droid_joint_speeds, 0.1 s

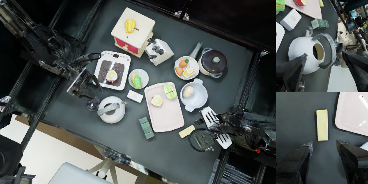R joints 3 -25 60 23 42 -64, -68 -251 73, -28 21 -94, 62 79 0, 43. L joints -36 -24 76 -48 -35 -28, -108 178 129, -15 -90 -41, -56 -26 78, 66. Camera -120 8 721, 14 6 -99, 40 -92 0

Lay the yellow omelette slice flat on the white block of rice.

[0.00, 0.00, 0.00, 0.00, 0.00, 0.00, 0.37, -0.89, 0.18, 0.31, -0.29, -0.72, 0.28, 0.01]
